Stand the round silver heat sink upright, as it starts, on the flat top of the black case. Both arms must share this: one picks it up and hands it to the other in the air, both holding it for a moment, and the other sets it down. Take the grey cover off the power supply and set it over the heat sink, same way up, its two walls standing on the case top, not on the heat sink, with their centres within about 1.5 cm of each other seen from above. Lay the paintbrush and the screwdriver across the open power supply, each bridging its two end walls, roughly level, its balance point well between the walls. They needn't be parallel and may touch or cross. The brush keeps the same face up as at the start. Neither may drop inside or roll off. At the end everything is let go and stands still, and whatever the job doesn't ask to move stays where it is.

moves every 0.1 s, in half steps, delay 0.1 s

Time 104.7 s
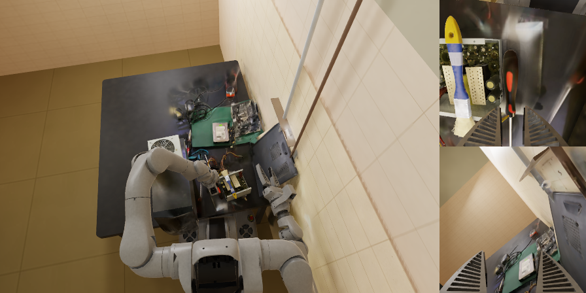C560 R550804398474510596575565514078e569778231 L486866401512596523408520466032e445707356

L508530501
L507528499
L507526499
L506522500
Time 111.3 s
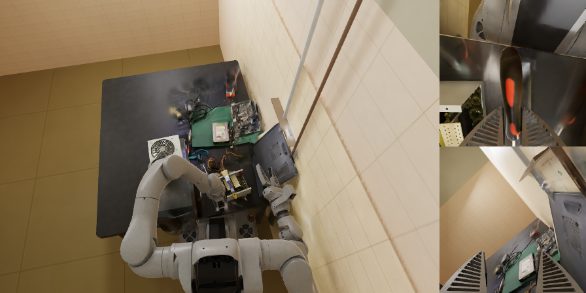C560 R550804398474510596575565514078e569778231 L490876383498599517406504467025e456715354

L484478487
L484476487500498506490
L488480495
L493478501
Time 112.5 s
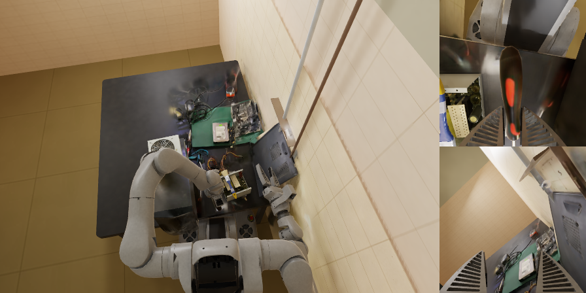C560 R550804398474510596575565514078e569778231 L486862382495598517406501466025e452702354

L505468509
L508468509500498497490
L508470509500498497490
L504470507500500497490
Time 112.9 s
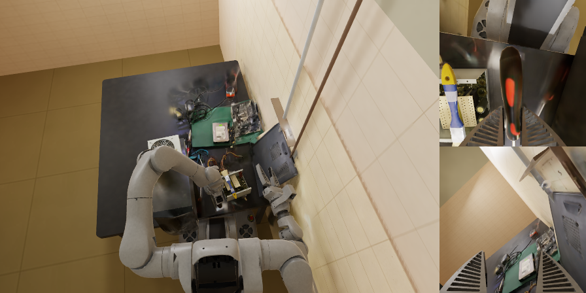C560 R550804398474510596575565514078e569778231 L487856385497598517406503466025e450698353

L502472506
L503482503
L502492499
L499498496
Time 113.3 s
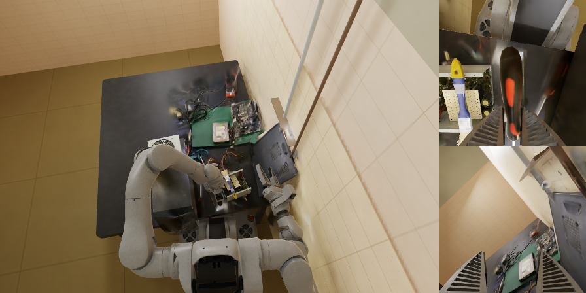C560 R550804398474510596575565514078e569778231 L488853386498598518406504467025e449695353

L499498496
L499498496
L499498496
L502498496
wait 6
L508502506500500497490e498504501
L534504521500500494490e504516505
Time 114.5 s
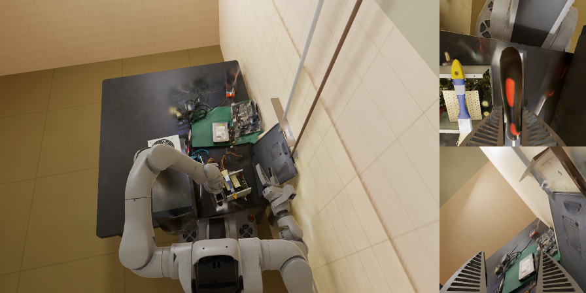C560 R550804398474510596575565514078e569778231 L488853385498598517406504466025e450696353

L568508539502500490490e512532505
L591512551501502489490e522544507
L598514553500502487490e526552506
L597514551501502486490e527554503
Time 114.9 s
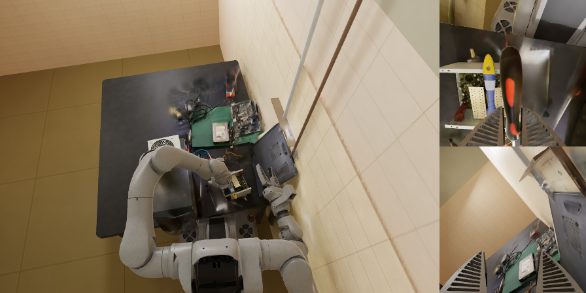C560 R550804398474510596575565514078e569778231 L505854395506598518407512466025e452702353

L585512543500502487490e524552500
L564510532499500490490e518542500
L537508518e513528500
L514506507e506514500
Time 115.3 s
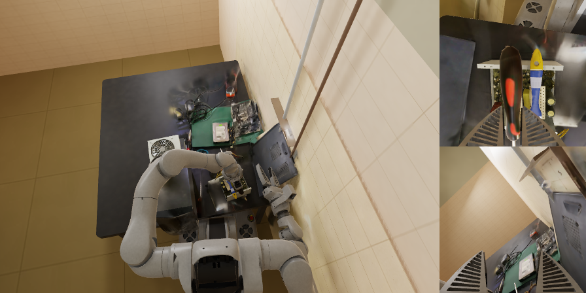C560 R550804398474510596575565514078e569778231 L518855402513598518408518466025e456709354

L504504502
hold
hold
hold
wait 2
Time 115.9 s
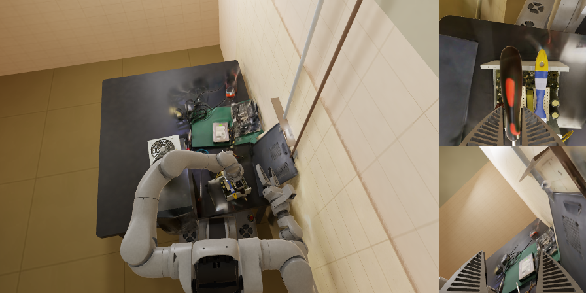C560 R550804398474510596575565514078e569778231 L518855402513598518408518466025e457711354

hold
L498512501
L498524501
L499530498
L499524498
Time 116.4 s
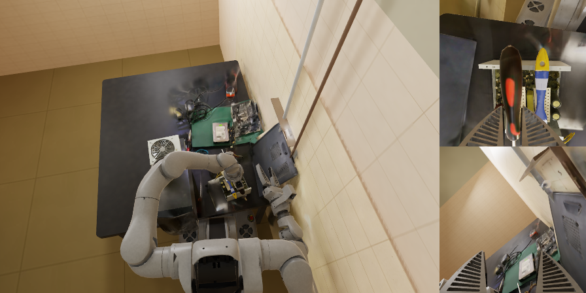C560 R550804398474510596575565514078e569778231 L518858403513598518408518466025e457713354

L500518500
L500512500
L500510500
L498510501e490514503
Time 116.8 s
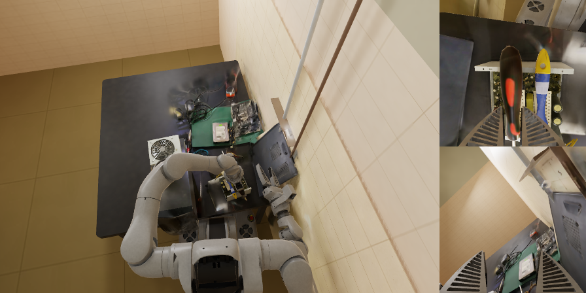C560 R550804398474510596575565514078e569778231 L519861402513598518408518466025e458716354

L498508501e490514503
L496506498
L496502501
L497500503500500500514
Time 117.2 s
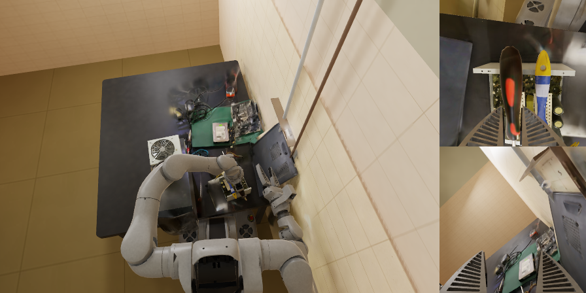C560 R550804398474510596575565514078e569778231 L519862402513598518407518467025e457717354

L498500504500500500510
L497500503500500500507
hold
hold
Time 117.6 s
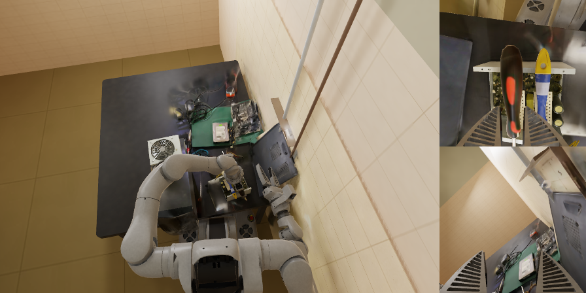C560 R550804398474510596575565514078e569778231 L518862402513598518407518467033e457717354

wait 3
L499490498
L497478497
L497480500
L496478501
L496474498
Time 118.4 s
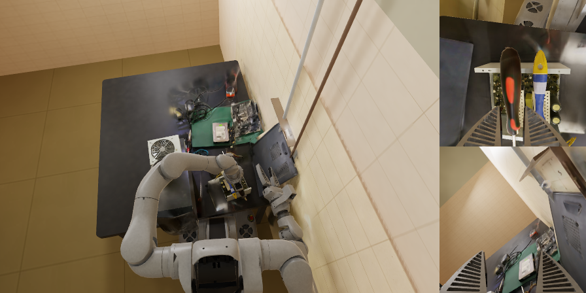C560 R550804398474510596575565514078e569778231 L518859401513598517407518468033e455714354

L494468500
L493468498
L493468498
L494468500
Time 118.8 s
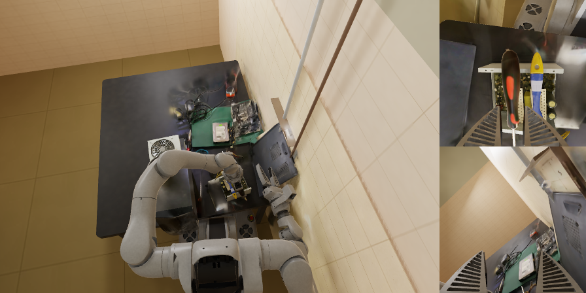C560 R550804398474510596575565514078e569778231 L517853400513598517407518468033e453709354

L493468501
L494472500
L496484501
L497494503
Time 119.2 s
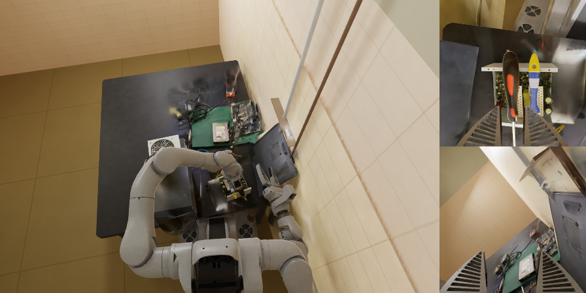C560 R550804398474510596575565514078e569778231 L517848399513598518407518468033e451705354

hold
hold
hold
hold
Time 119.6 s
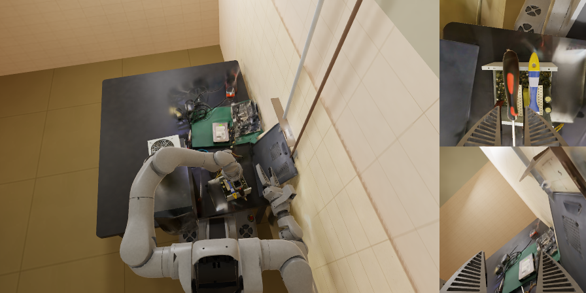C560 R550804398474510596575565514078e569778231 L516848400513598518407518467033e451705354

hold
hold
hold
hold
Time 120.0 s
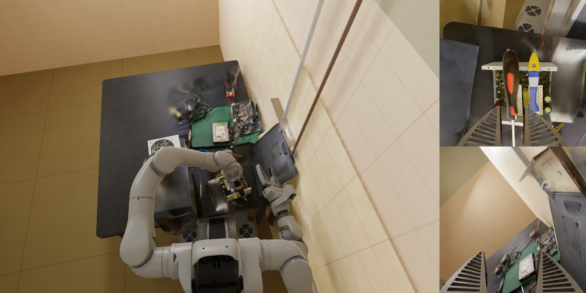C560 R550804398474510596575565514078e569778231 L516848400513598518407518467033e451705354

hold
hold
hold
hold
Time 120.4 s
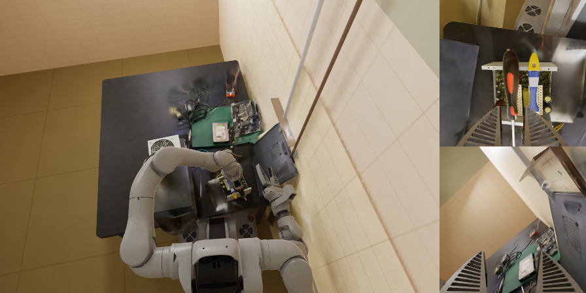C560 R550804398474510596575565514078e569778231 L516848400513598518407518467033e451705354

hold
hold
hold
hold
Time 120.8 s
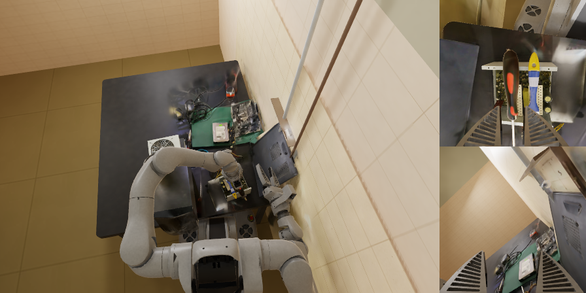C560 R550804398474510596575565514078e569778231 L516848400513598518407518467033e451705354

done
